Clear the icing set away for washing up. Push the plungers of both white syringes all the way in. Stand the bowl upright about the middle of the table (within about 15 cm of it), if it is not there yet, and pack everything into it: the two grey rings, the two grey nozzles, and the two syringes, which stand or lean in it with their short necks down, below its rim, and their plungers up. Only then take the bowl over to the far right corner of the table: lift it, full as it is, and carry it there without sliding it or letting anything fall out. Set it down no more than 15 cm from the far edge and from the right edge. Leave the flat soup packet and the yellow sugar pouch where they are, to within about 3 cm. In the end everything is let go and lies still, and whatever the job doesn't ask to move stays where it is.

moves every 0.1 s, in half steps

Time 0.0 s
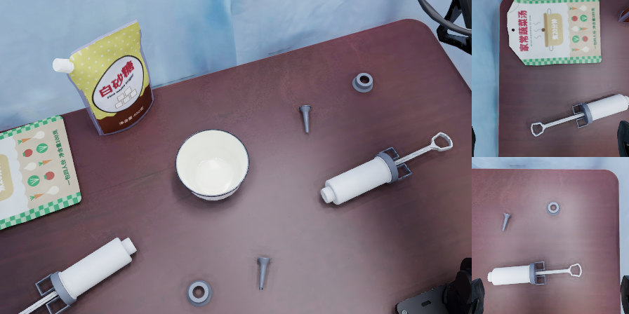C565 R571599340481587545594502535098 L405602278484589543593499537098

R497512497497510501491 L504512501497492497491
R494522492493518502491 L510524503494482494491
R490538486488532505482 L514542502488470490482
R489544482486542506482 L516552503485460487482
R490548480485552508483 L515556500483450486483
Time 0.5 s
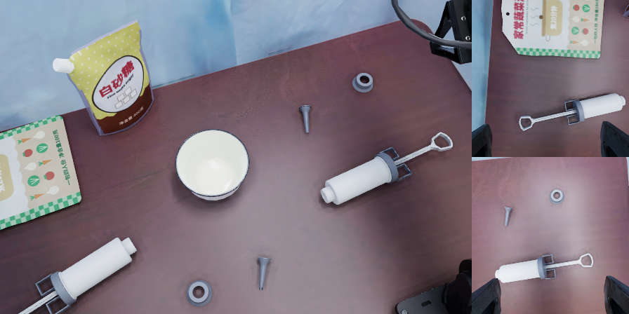C565 R568606337485591539597506524072 L409609279485592536588496547073

R493548481487556508491 L512556502483446486492
R493548483487560508500 L512556502483444488500
R493548483487560508500 L513554500483442488500
R493548483487562508500 L513552500483442488500
R493550481486562506500 L513550498481442488500
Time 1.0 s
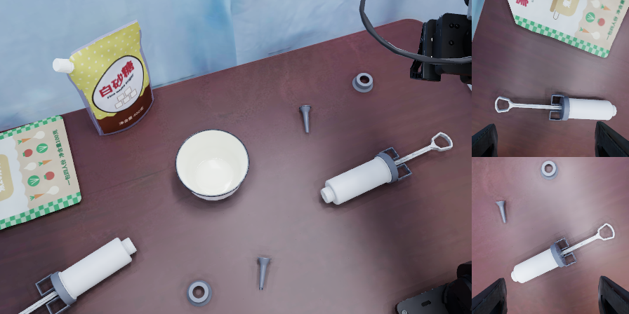C565 R565617333492595531599511491066 L413620280486597520570495572067

R493552481486562506500 L516550497481442488500
R493552481486560506500 L518550495479442487500
R493556483484560505500 L519550491479444487500
R491558482484560505500 L520548490477444486500
R489560482482560505500 L521548488477444486500
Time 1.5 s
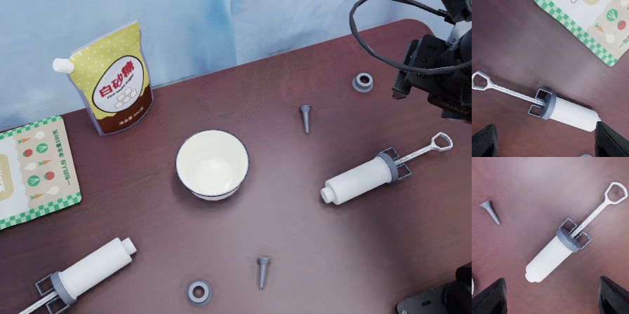C565 R562628329497598522590513458066 L417629282490599506543498590067

R490560480482560505500 L525546489478444485500
R490558480482560505500 L528546486476446484500
R488560477482558505500 L531544487474446481500
R487560475479558506500 L534542486474446481500
R485560474479558506500 L535542482473446479500
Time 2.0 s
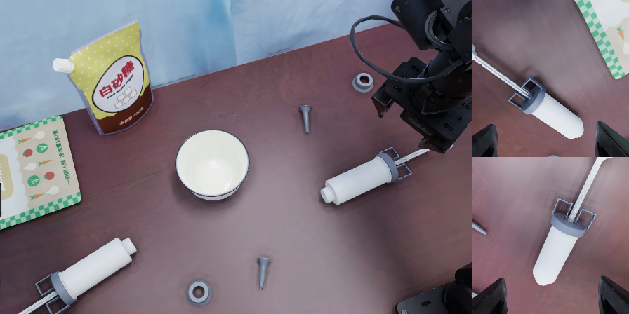C565 R559639326499599511570509430066 L420638284499600495513505599067

R485560474479556508500 L538538480473448479500
R484560472479556508500 L538538480473448479500
R485552474479550506500 L538536480471448478500
R486544477482544505500 L538534480471446480500
R491528482487530502500 L539530483471446480500
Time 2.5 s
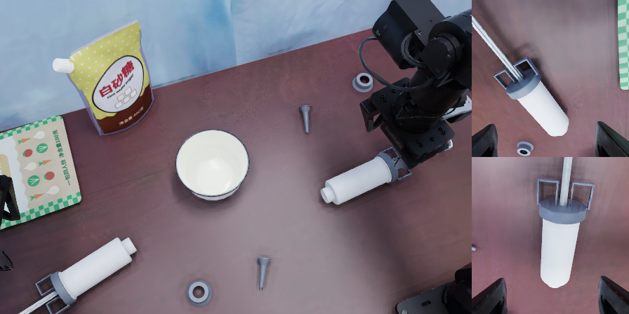C565 R556649323495600502547504412066 L425646285513598486485516597067

R497516484492518499500 L537528482471446478500
R500510485492510498500 L538526485471446478500
R503508484493506496500 L536524484471450478500
R505508483493504496500 L531516482476460484500
R507508483491502495500 L527512481478464485500
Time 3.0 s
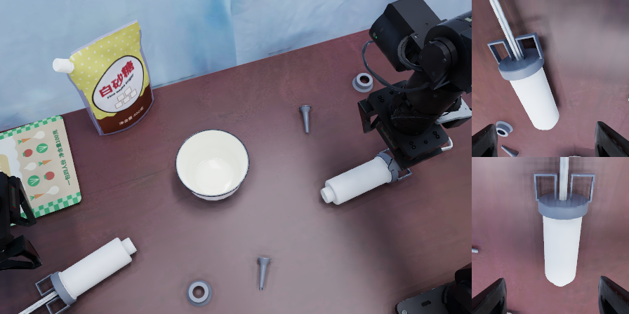C565 R555650323494600502541504409066 L431651286527595482462528588067

R507506485493502496500 L522510482478466485500
R506504487495500496500 L522512482478468485500
R506502489 L521512481477472486500
R505502491 L521510479477472486500
R504500495 L523508480477472486500
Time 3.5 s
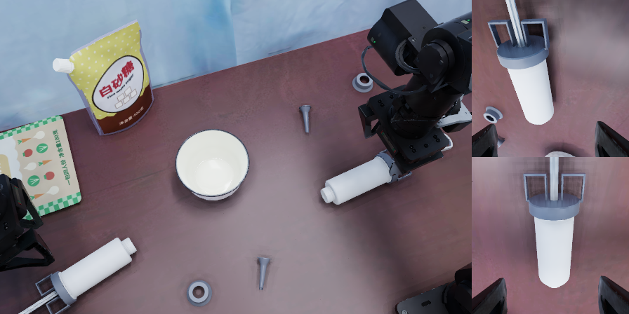C565 R556651322495600499541501409066 L433653287534592482451534580067

L519506479479476487500
L515504478482484490500
L511500478484488491500
L511498478485492493500
L510498476485494493500
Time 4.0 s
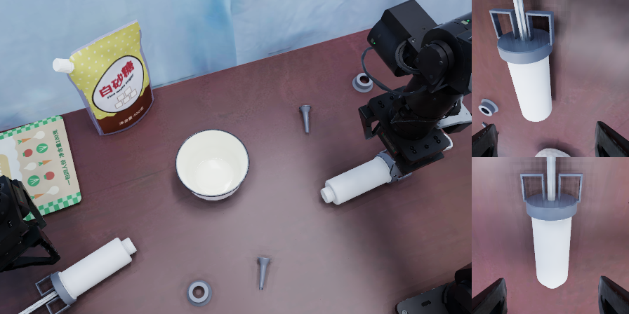C565 R556651321495600498541500409066 L434654287538591482446537576067

L510498476485494493500
L510498476485496493500
L507498479487498494500
L505496485491498495500
L503496490
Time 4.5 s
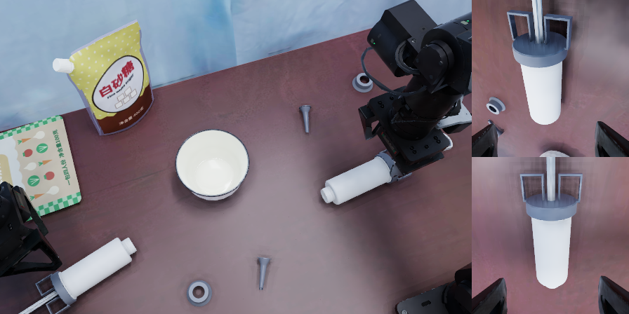C565 R556651321495600498541500409066 L435654285541589478446543572067

L502498494
hold
hold
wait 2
R499524502 L511520497502500501494
R500552500 L523544493502500501494
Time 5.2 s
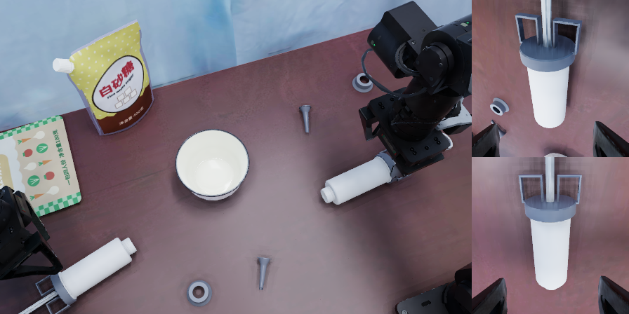C565 R557653321496600498541500409066 L436656282542587475446546570063

R499576502500502500500 L533564494
R494586511 L537572503510500503500
R490566520505502504500 L526552517515500505500
R486558523507502504500 L518544522517500505500
R484550524509502505500 L515540526517500505500
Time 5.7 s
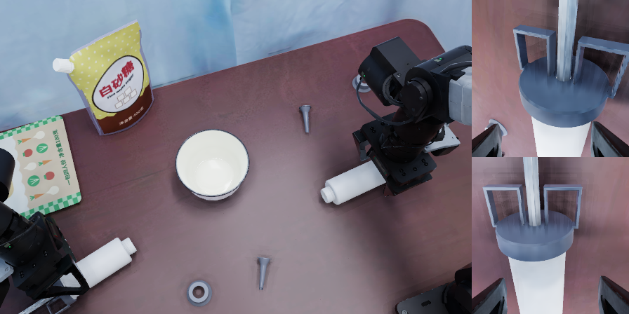C565 R557666319497600497541498409066 L442667278542586473446548569062

R488548519505502504500 L517538520513500504500
R489544515 L515532517512500502500
R491528516 L508520521512500502500
R491518514 L504512520510500501500
R493510510 L502508520510500503500
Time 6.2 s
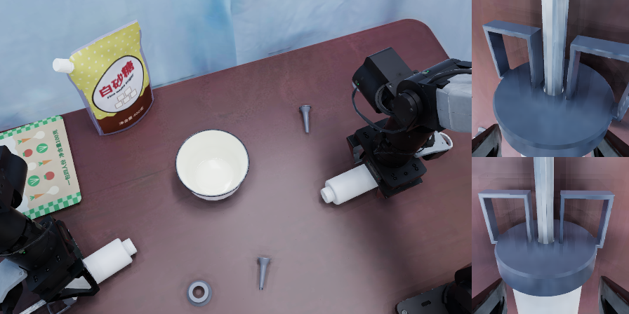C565 R556671320496600498541500409066 L444672278542587475445546570062

R496510507 L503506516508500502500
R496510505 L504504514506502502500
R497510503 L503502511506502502500
R497508501500502500491 L501502511506502502491
R497504501500502500491 L499502508504500501491
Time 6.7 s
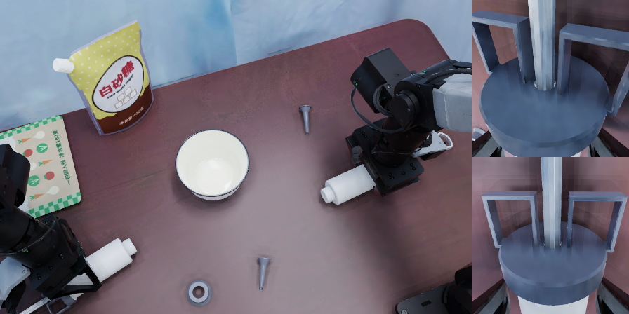C565 R556672321496600499541500409060 L444672279541588477445544571056

R497500501500500500482 L500500506502500501482
R499500502500500500482 L499500502500500500482
R499498502500500500482 L500500500500500500482
R499498502500500500482 L500500500500500500482
R499498502500500500491 L500500500500500500491
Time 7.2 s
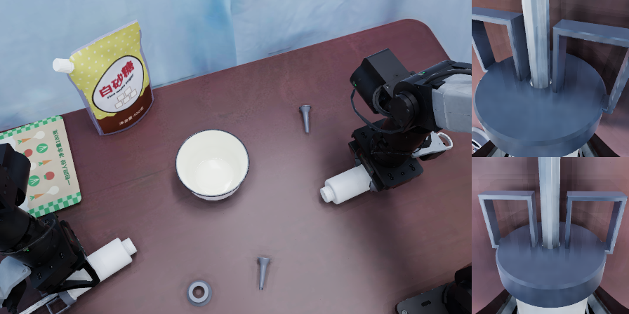C565 R556672321496600498540500408043 L444672280541588478445543571043

R499498502500500500491 L500500500500500500491
R499478502500500500491 L500480500500500500491
R499458502 L500460500
R499430502 L500430500
R500408500 L501404498
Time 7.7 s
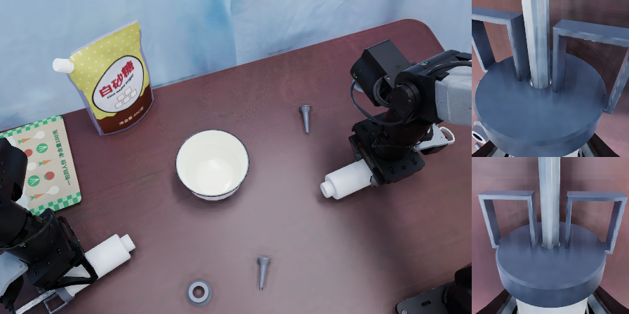C565 R556669322496600498540500408043 L444670281541589478445543571043

R502406492 L501400492
R506416487 L502406486
R510448480 L505438478494500498490
R510470480494500498490 L505462478492500498490
R507484483 L504476480
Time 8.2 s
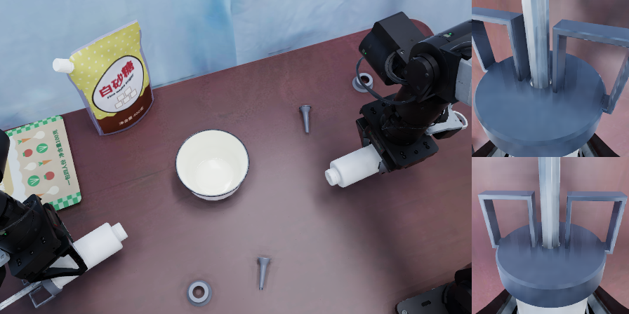C565 R555657322496600498540500408043 L444657281541589479445543572043

R506486489 L502480486
R502484494 L501482492
R501486496 L502482494
R501488496 L501484496
R500492500 L501486498
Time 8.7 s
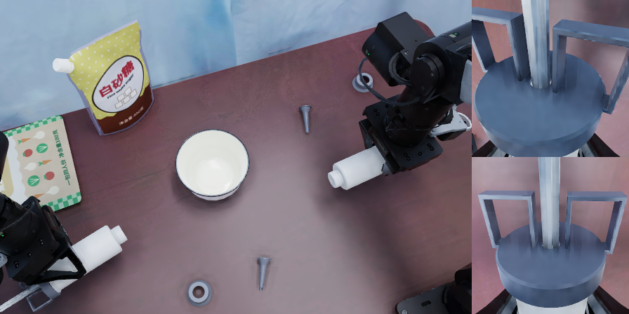C565 R556655321496600498540500408043 L444656280541588477445544571043

R497494501 L501492498
R497496501
hold
hold
hold
R489496496497498510490 L505496506508502494490
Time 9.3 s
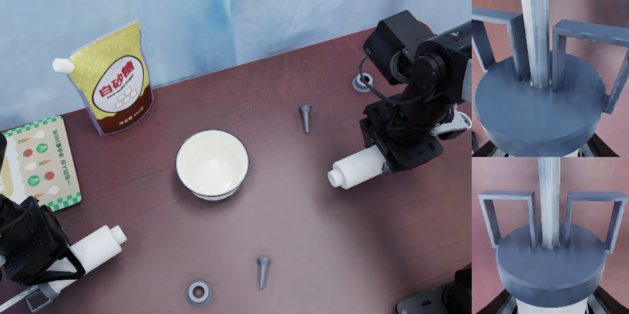C565 R556655321495600498540500408043 L444655280541588478445544571043

R478490491492496518490 L512490510514502488490
R461482485488492532490 L520480515523504480490
R450474480485490541490 L527476521529504474490
R443470476482490549490 L530474524533504469490
R439470472479488552490 L533476527536504465490
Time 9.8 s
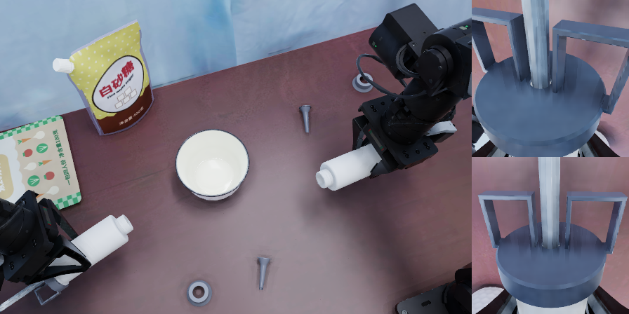C565 R549651318476597490543502410043 L448649282552584489452540578043

R438468472479486554490 L537474530539504462490
R435466473480486557490 L537472530541504463490
R433466473480486557490 L537470535542504461490
R431466472477488558490 L537468535544504461490
R431468472476488557490 L537466537544504461490
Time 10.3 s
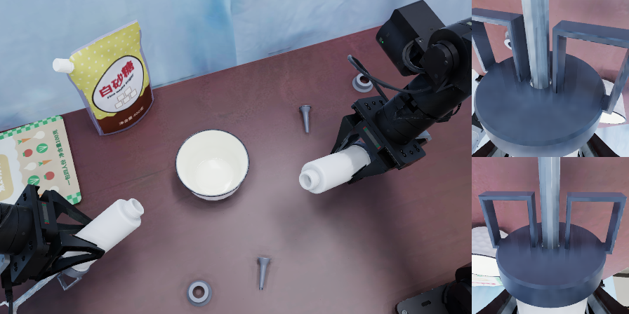C565 R539646314451584479548506413043 L454644285568573503461533586043

R433470473476488557490 L537464537544504459490
R435470473475488559490 L534462538546504460490
R433470473477488560490 L535462536546502460490
R433470473477488560490 L535460536546502460490
R433470473476488562490 L535458536548502461490
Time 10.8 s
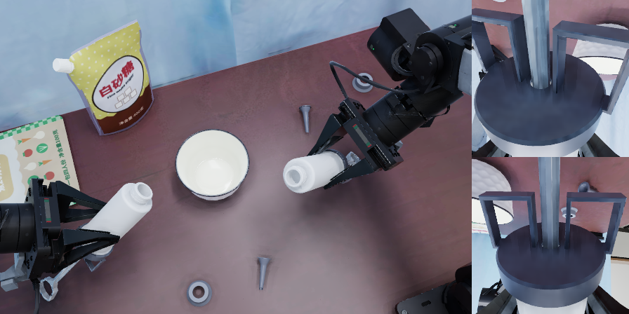C565 R528640309428559464551510415043 L461638290584552517469520593043

R439470474478490556490 L529460534545502464490
R447474477482490551490 L526464531539502468490
R463480484488494538490 L517472526530502478490
R475488492492496527490 L512480521519502485490
R487496496493498517490 L495508509514502490490
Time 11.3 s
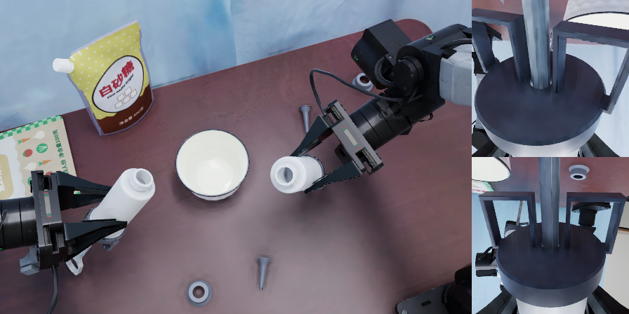C565 R521636307419541457552515416043 L464634293589538524471509595043

R491500495494498513490 L479532500511502493490
R501526504494498511490 L469556492509502492490
R508548513495498509490 L460574487504502493490
R518570522496500507490 L461578484504502495490
R523570526498500506490 L466570483506504495490
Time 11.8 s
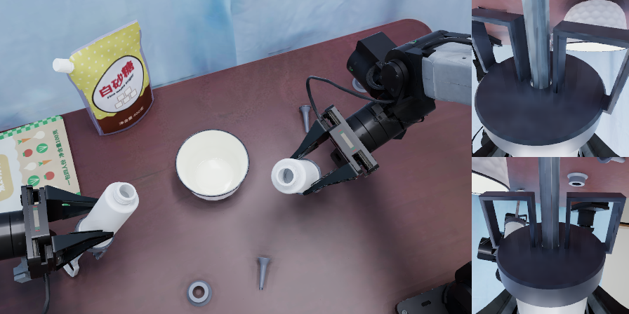C565 R521642308419538455553513416043 L458642292590536525471509595043

R517550518502500507490 L477554486508504496490
R515542513502498507490 L483550488508504496490
R513538511503498505490 L485546489507504498490
R515542511 L483548488
R515536511 L485546489
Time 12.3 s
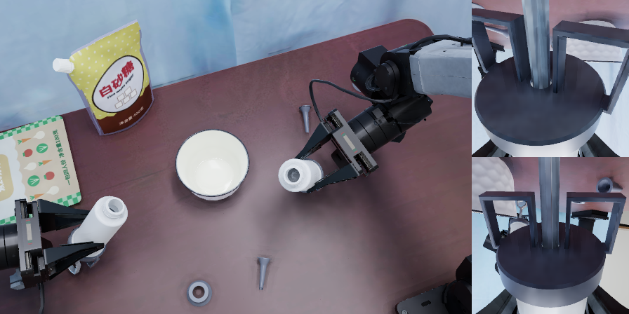C565 R524650312418536455553515416043 L453649290591534524472507596043

R512528508 L490538491
R511524506 L492534491
R509522505 L492534491
R510524507 L490538491
R510526507 L490538491
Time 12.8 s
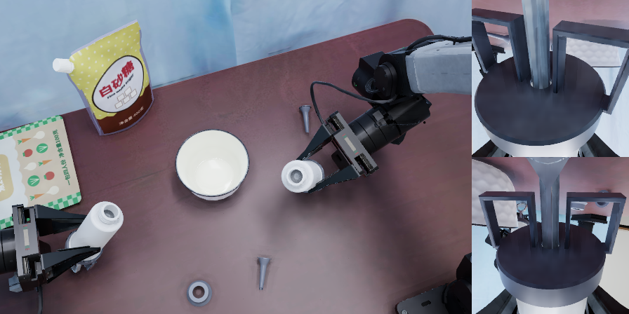C565 R525654313418535455553517417043 L451652290591533525472505596043

R512526508 L490538491
R511522506 L493534489
R508516502 L497530491
R508516502 L499528491
R508516502 L499526491
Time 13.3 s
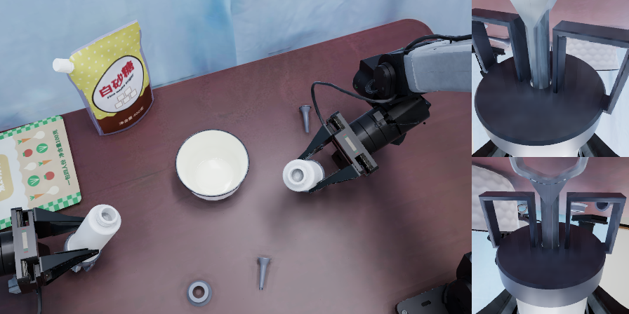C565 R526655314418535455552516416043 L450654289591533525472504596043

R508516502 L498526493
R508516502 L498526493
R506514502 L500522494
R506516500 L501522492
R505514497 L501520492
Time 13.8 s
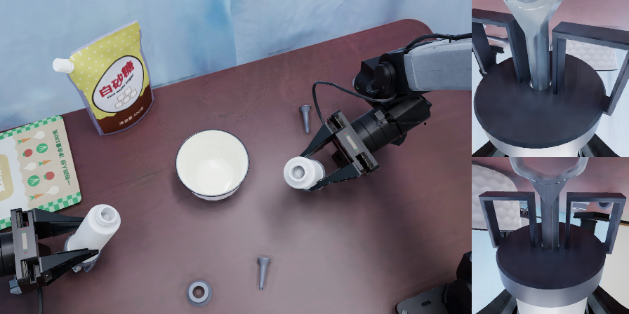C565 R526655314417533456551516415043 L449655289591531526471505596043

R505514497 L502518492
R505514497 L502518492497502503490
R505514497 L501518492497502503490
R505514497 L501518492496502505490
R505514497 L502518492494502505490
R505514497 L502518492494502505490
R505514497 L501518492496504505490
R505514497 L501518492496504505490
R505514497 L502518492496504505490
R505514497 L502518492494504505490
R498484493505498497490 L512488495498504506490
R490454491509498499490 L521458500502506507490
R484448497522494505490 L526450504514510515490
R475444507534492513490 L531442510529514520490
R468452515540490521490 L526450517541516522490
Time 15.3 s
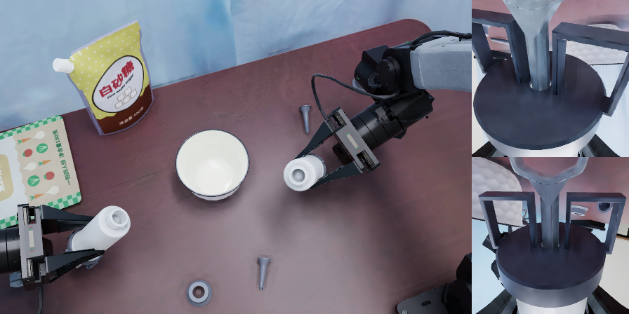C565 R525653315419539457554525420043 L453651289590537522478497597043

R464460522545488525490 L523460520546518521490
R463462524549488530490 L521468521550520522490
R462460526553486531490 L520468523553520523490
R460456527554486534490 L520462523558520523490
R460454527556486535490 L521460526560522523490
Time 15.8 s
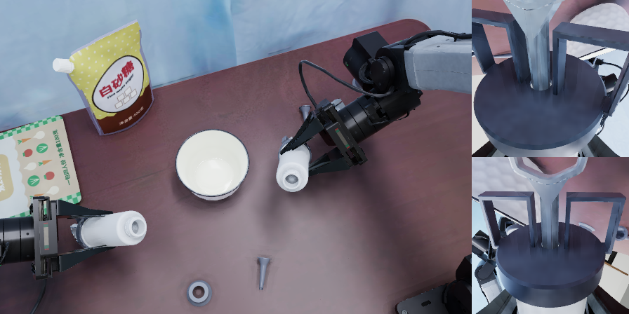C565 R521654319418542461556550434043 L457649291587544520493471596043

R457450528556484535490 L522462524560522523490
R457448528558484535490 L522464524562522522490
R456446528557484537490 L522464524562522522490
R456446526557484537490 L522464524562522522490
R454442525559482538490 L524464522562524522490
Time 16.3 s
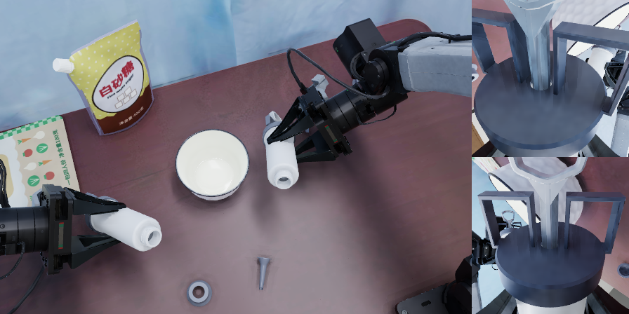C565 R516653325416542467553573458043 L461648293584551521512446583043

R455440523559482538490 L524464524565524521490
R455438523559482538490 L524464524565524521490
R455434523561482538490 L522462524565524521490
R454432521561480538490 L523460526567524521490
R454432519561480538490 L523458526567524519490
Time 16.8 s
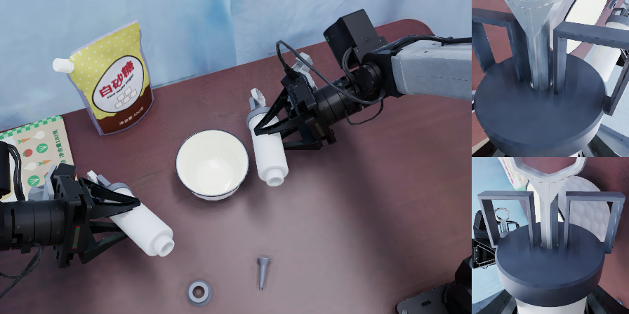C565 R511652329413541471546587483043 L465647295581555523530429564043

R454428519561480538490 L525458527567524519490
R454426519563480539490 L525456527569524520490
R453426517563480539490 L524454529569524520490
R451424516563480539490 L524452529572524519490
R452422512563480539490 L524452531572524519490
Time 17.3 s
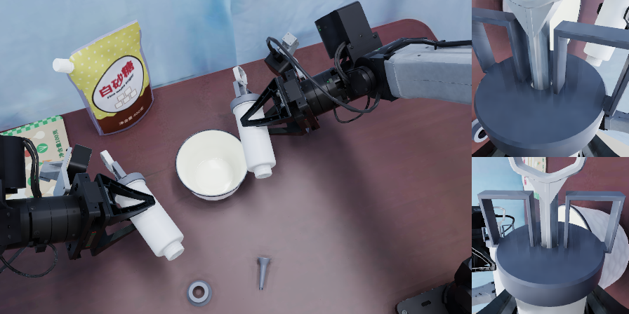C565 R506649333410537476534593515043 L469646297577557528546419537043

R455422511563480539490 L526452531574524519490
R455422509563480539490 L526448531574524517490
R456424505563480539490 L525446533576524518490
R458424501563480539490 L525444533576524518490
R459426497561480538490 L527442534577524516490
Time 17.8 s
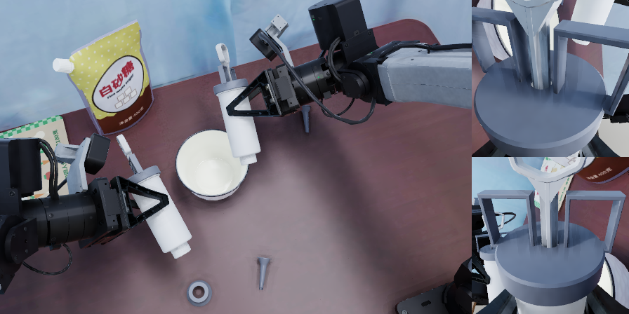C565 R499643337407530481517585550043 L473645299575557534560420502043

R462430494561480538490 L529440534579524517490
R463432490560480536490 L529438534579524517490
R464436487560480536490 L528434536579522515490
R465438485560480536490 L528432536581522515490
R468440482560480536490 L529430534581522515490
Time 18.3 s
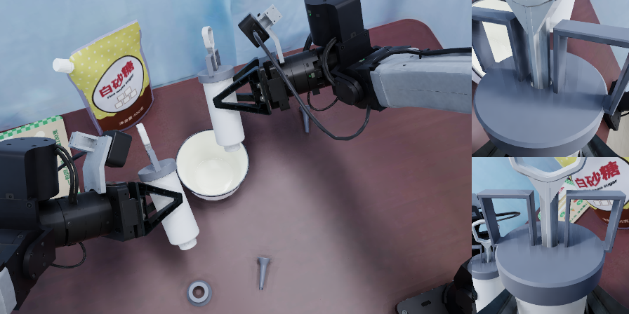C565 R493637338404522482501566575043 L478644302574553541566432470043

R471440480560480536490 L531428535584522514490
R471438478560482536490 L531424535584522514490
R470436476560482536490 L531422535584520512490
R474440475553482531490 L531420535584520512490
R476444476547482530490 L531420533587518511490
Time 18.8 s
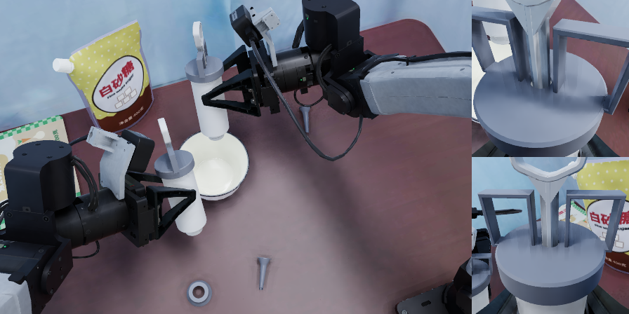C565 R489633338402513482489540591043 L482643305574547548567453443043

R484452478535486524490 L531418533587518511490
R488458477524486518490 L534418532587518511490
R493460477517488514490 L533416534587516511490
R493462475513488512490 L532422531584516508490
R493464475512488510490 L525430527568512505490
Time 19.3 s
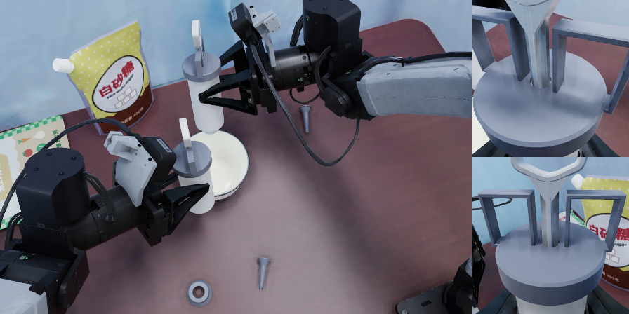C565 R488631338402511482486531594043 L487640308576535555563482425043

R493466475510488509490 L524430524562510503490
R495468477508488509490 L525426520560510502490
R499470483506492508490 L526428519562510503490
R501476492505496506490 L520434515552508500490
R501480496 L520436515552508500490
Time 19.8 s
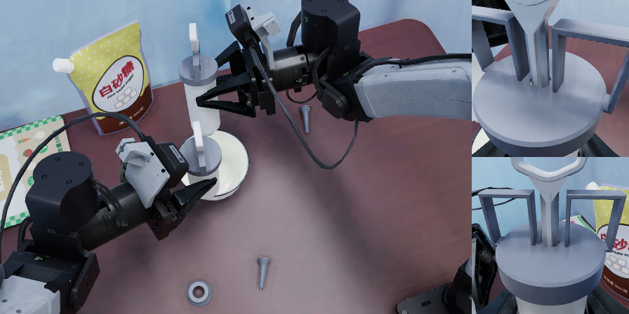C565 R487629336403508478480526594043 L489638311577528558560501420043

R501484498 L520434515554510500490
R501490498 L520434510547508498490
L517436507539506498490
L513436504533506496490
L511440504529504495490
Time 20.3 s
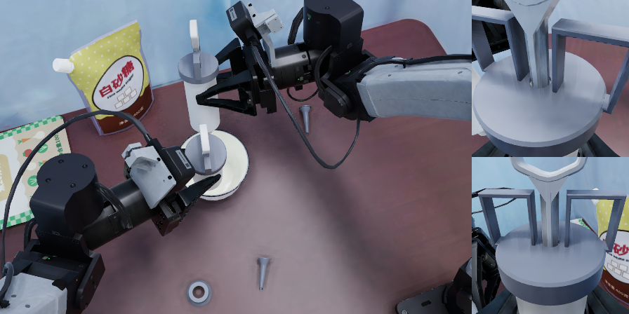C565 R487627335403507477480525595043 L490637312577524559558511419043

L510442503527504494490
L510444503525504493490
L508448502523504495490
L506456500518504495490
L504464499514504496490
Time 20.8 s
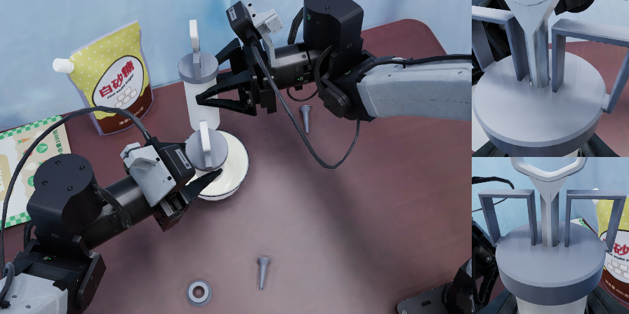C565 R487627335403507477480526595043 L491633313578518560558516420043

L504472499509502497490
L504480499505502497490
L503490499
L500496500
hold
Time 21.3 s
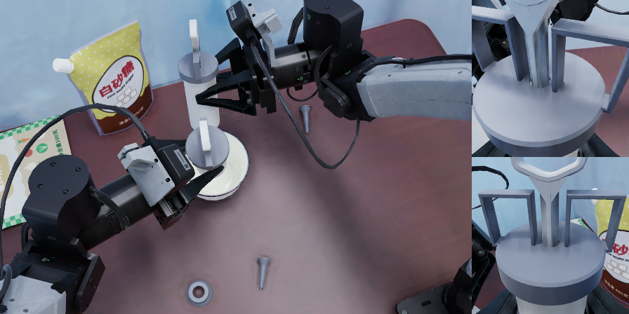C565 R487627335403507478480526595043 L492630312579515560557519420043

hold
hold
R505524491 L499522510
R510546482 L498544520
R510572480 L500574521
R506586487 L498598518
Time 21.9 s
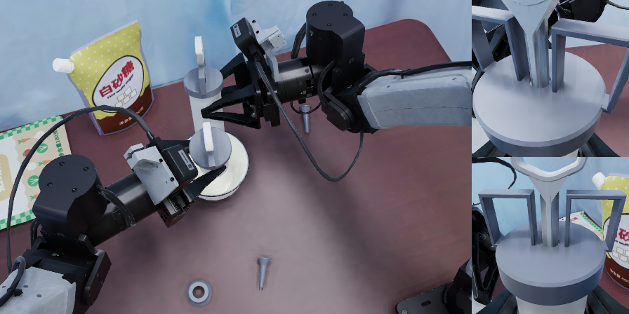C565 R489632332403508478481527594043 L492634314579514559556519420043

R501566498 L498572508
R499572502 L496570499
R499572502 L494572498
R500564500 L494568500
R501564496 L493568496
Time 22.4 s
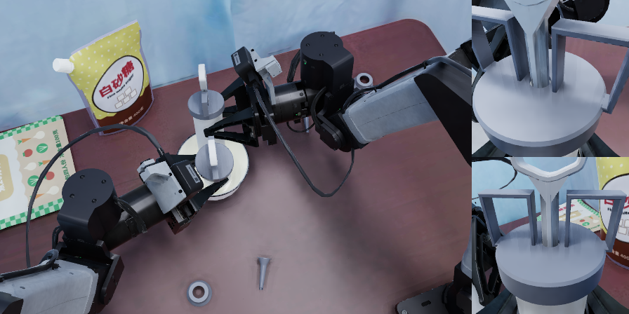C565 R489647332403508478481528594043 L493649315580515558556518419043

R501550498 L493550496
R501544498 L492546498
R501550496 L492552498
R502538494 L493542496
R502528494 L491530495
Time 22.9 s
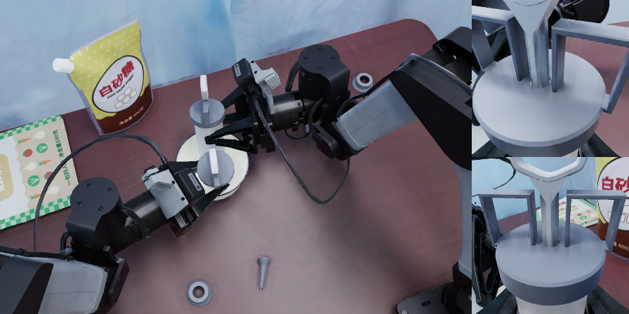C565 R489652333403507479481526595043 L493654315580514558556519419043

R502520494 L491522495
R502520494 L491522495
R502522494 L491526495
R502522494 L491528495493498502490
R504520495 L491528495493498502490
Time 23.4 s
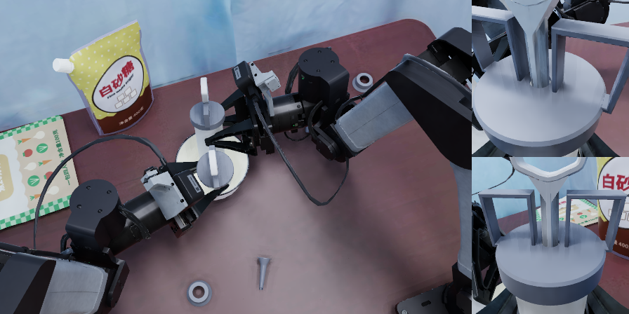C565 R489653332403507479481525595043 L493654315580513558556520419043

R503510497 L493522496495498503490
R501502496500498500518 L494512498497498501519
R501502498498498499518 L496512499496498501519
R501502498498498499513 L496512499496498501513
L500506500
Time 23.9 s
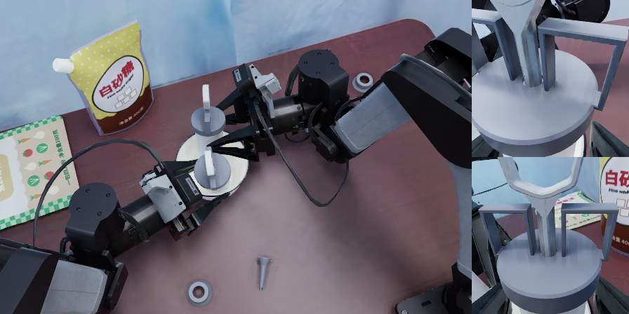C565 R489654332403507477480526595060 L492656315580514559556518419060

hold
hold
R501502504
R500502506 L503502497
R516500509 L490498486
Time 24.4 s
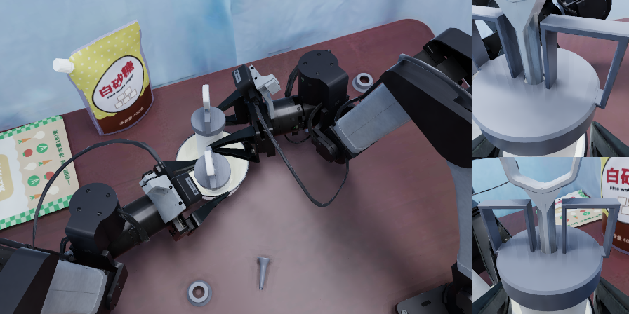C565 R489655331403507477479526594060 L492657315579514559557518420060

R534498511 L476496476
R549496511 L464488468
R560494515 L462472469507502498500
R567484519501506496500 L460464454504502501500
R572476519501508492500 L462462442501500503500
